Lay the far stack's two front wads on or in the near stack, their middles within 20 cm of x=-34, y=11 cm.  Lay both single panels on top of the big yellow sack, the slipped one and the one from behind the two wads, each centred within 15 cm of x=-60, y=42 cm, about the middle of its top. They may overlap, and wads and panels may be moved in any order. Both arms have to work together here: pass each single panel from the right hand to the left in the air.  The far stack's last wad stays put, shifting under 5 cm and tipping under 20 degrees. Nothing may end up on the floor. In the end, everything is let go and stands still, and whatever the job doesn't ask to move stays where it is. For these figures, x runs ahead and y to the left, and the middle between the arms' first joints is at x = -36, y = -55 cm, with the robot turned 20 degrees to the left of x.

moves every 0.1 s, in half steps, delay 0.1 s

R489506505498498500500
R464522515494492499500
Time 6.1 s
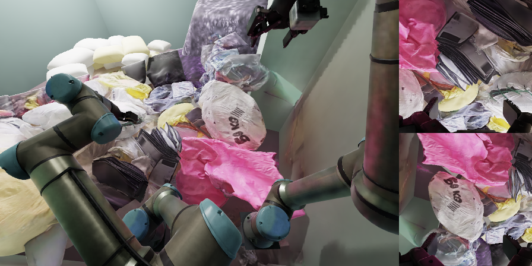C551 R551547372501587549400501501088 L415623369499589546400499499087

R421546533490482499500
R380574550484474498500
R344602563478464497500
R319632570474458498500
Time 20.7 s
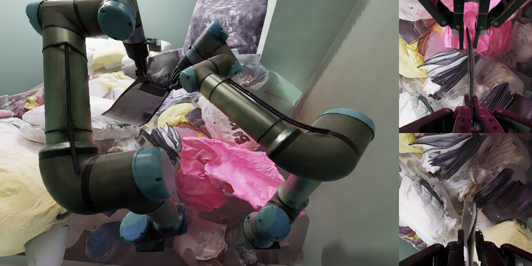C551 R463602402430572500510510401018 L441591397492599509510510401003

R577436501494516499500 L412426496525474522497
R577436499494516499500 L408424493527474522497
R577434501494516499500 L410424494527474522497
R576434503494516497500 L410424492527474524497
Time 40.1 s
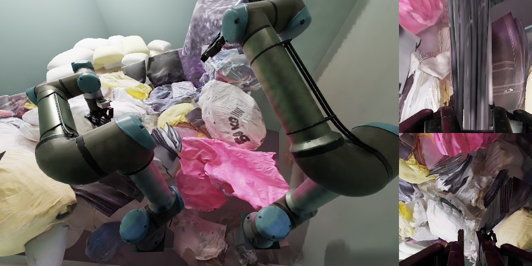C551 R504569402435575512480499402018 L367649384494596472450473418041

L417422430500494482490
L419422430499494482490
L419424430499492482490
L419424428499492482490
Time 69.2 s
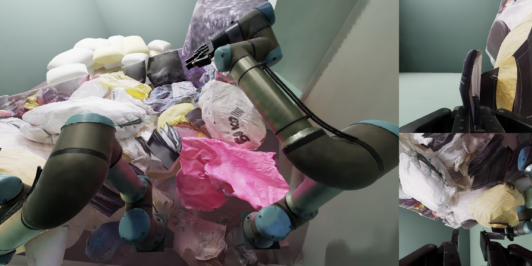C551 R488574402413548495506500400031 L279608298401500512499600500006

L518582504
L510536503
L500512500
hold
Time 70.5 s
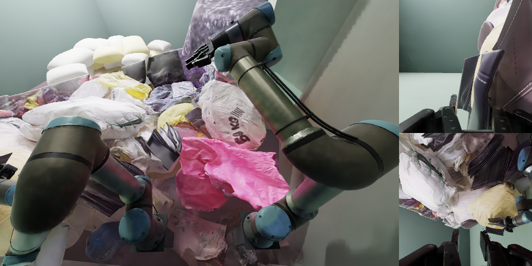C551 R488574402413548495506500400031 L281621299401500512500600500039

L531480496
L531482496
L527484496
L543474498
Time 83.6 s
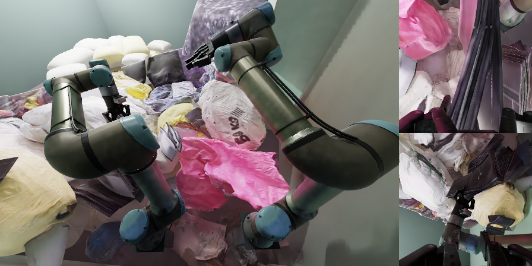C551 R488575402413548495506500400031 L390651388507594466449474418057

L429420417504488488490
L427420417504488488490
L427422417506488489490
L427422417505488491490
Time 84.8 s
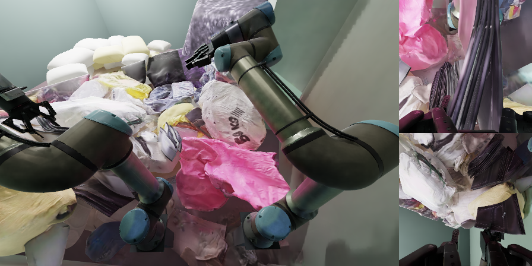C551 R488575402413548495506500400031 L351609343533592478464491407057

hold
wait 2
L496510501
L486536502
L473572502
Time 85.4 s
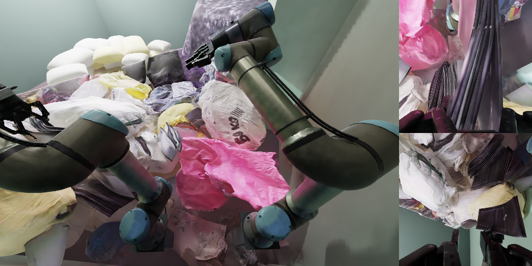C551 R488575402413548495506500400031 L350609342534592479465491407057

L465608501
L464636497
L471662494
L482676487
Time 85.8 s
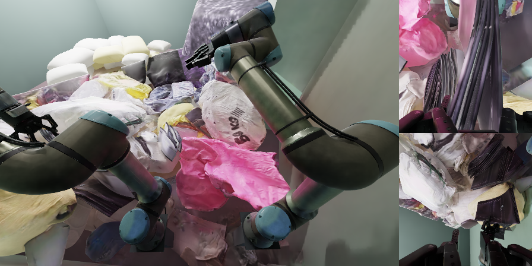C551 R488575402413548495506500400031 L344630343534592478465491407057

L497682481
L510676475
L522662473
L528638474
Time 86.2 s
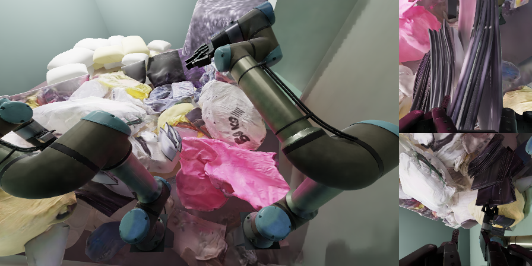C551 R488575402413548495506500400031 L343662340534591478465491407057

L527606478
L518564484
L507526491
L501504496
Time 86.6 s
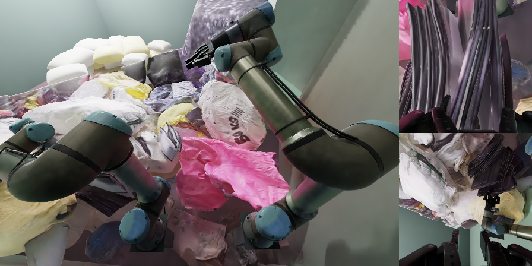C551 R488575402413548495506500400031 L348680336534591478465491407057

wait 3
L500500500
L500502500
L500506500502502500490
L500506500
L500506498
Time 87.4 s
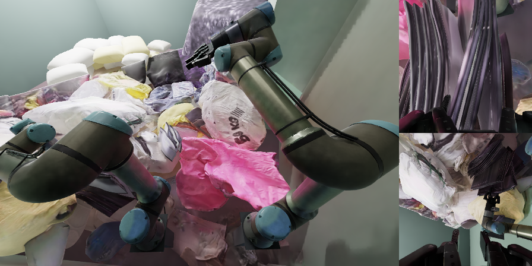C551 R488575402413548495506500400031 L348681336534592479464492407056

L500506500
L500506500
L500506500
L500506500
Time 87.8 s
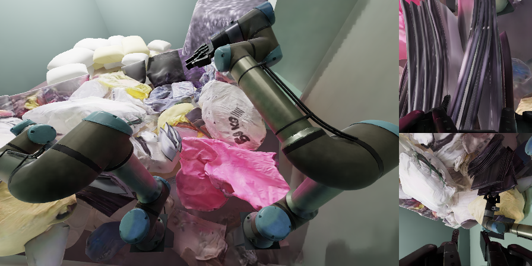C551 R488575402413548495506500400031 L348682335533592479464492407056

L500508500
L500508500
L500508500
L500508500
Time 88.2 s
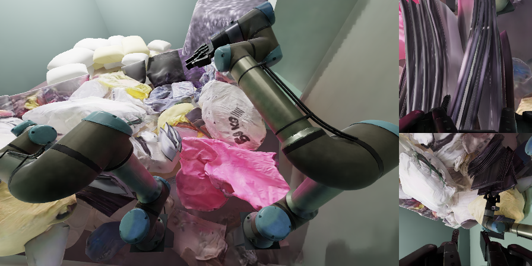C551 R488575402413548495506500400031 L348683335533592479464492407056

L500508500
L500508500
L500506500
L500504500
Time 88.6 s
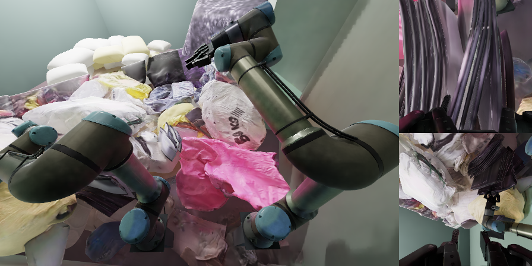C551 R488575402413548495506500400031 L348684335533592479464492407056

hold
hold
L500502500500500500531
L500500500500500500531
L500498500500500500531
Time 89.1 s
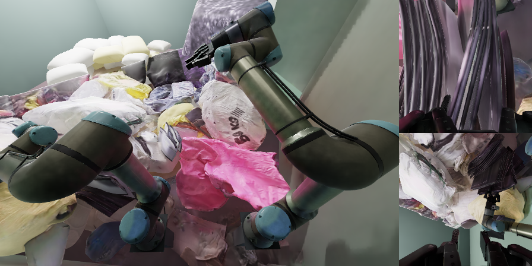C551 R488575402413548495506500400031 L348684335534592479464492407060

L500496500500500500524
L495484503500500500511
L489472507
L486462510
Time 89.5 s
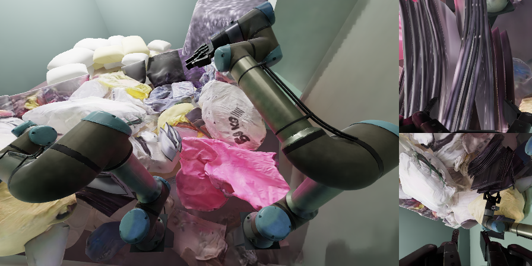C551 R488575402413548495506500400031 L347682335534592479464492407087

L486464510
L484456512
L480450513
L471424520
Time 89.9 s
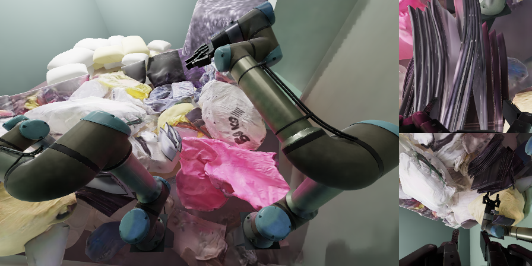C551 R488575402413548495506500400031 L344675337534592479464492407087

L466406524
L460390527
L462392527
L475430519
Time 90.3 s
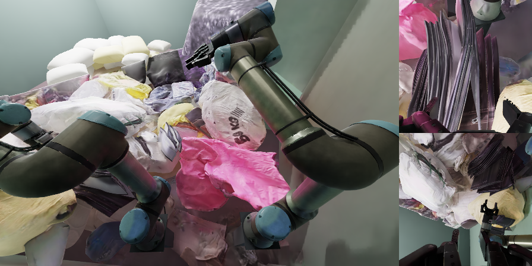C551 R488575402413548495506500400031 L338658341534592479464492407087

L491470509
L502502502
hold
hold
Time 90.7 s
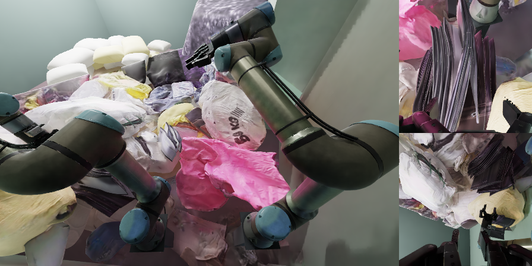C551 R488575402413548495506500400031 L336652343534592479464492407087

hold
hold
hold
hold
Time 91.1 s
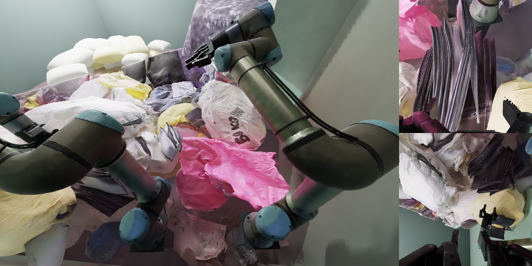C551 R488575402413548495506500400031 L336652343534592479464492407087

hold
hold
hold
hold
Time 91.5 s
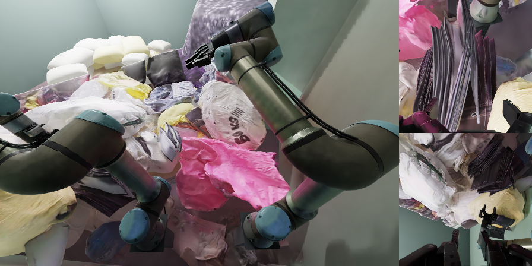C551 R488575402413548495506500400031 L336652343534592479464492407087

hold
hold
hold
hold
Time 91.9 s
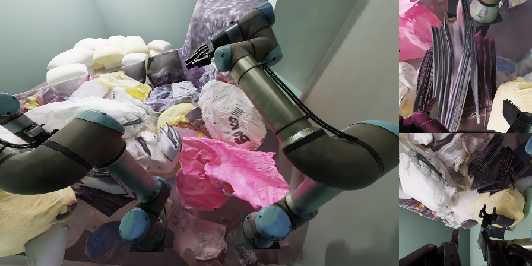C551 R488575402413548495506500400031 L336652343534592479464492407087

done
